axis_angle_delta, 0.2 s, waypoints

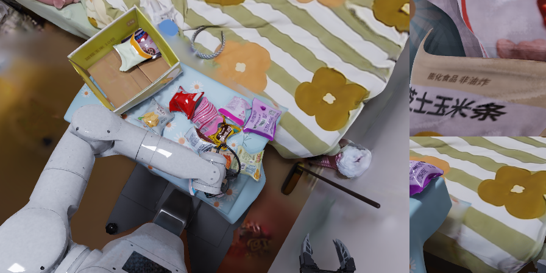R 250 -403 245, 75 32 -58, 39 -92 -1, 79. L 272 -54 58, 2 -13 -99, -26 96 -13, 74. Camera 314 22 1039, 4 2 -100, 49 -87 0

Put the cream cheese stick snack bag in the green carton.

left position: 0.1 -0.1 0.0; gripper: 6.7
